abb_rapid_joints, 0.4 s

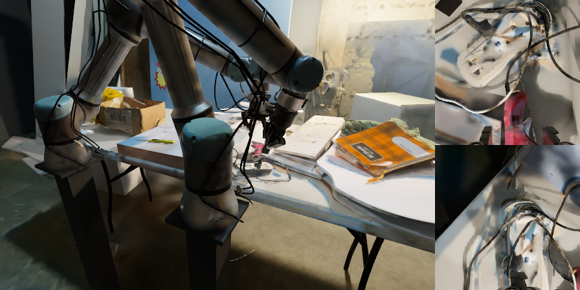R joints 41 -104 142 -114 -76 0, 307 -352 106, 3 33 -95, 76 60 23, 0. L joints 31 -51 76 -115 -99 -61, 443 -274 104, -14 -7 -99, -4 100 -6, 52. Camera -420 -549 437, 81 43 -39, 47 -88 0
T_ROB_R: MoveAbsJ [41.3,-104.4,141.9,-114.2,-76.4,-0.2], vmax, fine, tool0;
T_ROB_R: g_MoveTo 0.0;
T_ROB_L: MoveAbsJ [30.6,-50.8,76.3,-115.0,-98.9,-61.3], vmax, fine, tool0;
T_ROB_L: g_MoveTo 51.6;

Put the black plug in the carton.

T_ROB_R: MoveAbsJ [42.2,-101.9,143.5,-118.1,-76.1,0.8], vmax, fine, tool0;
T_ROB_R: g_MoveTo 50.2;
T_ROB_L: g_MoveTo 52.1;
